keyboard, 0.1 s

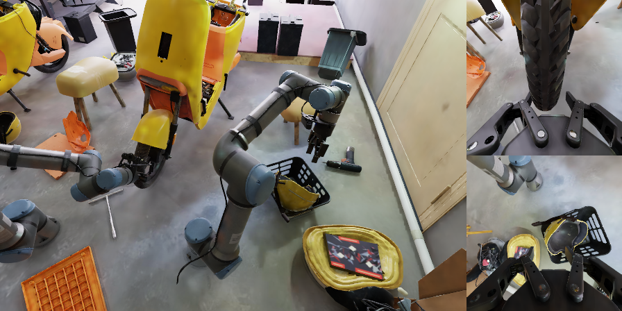R 331 822 742, -22 93 -31, -5 30 95, 70. L -451 983 783, 2 73 68, 95 20 -23, 75. Camera 1210, 0 74 67, 100 0 0

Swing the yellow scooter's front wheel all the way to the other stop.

L> d5 f1 s1 q1 x1
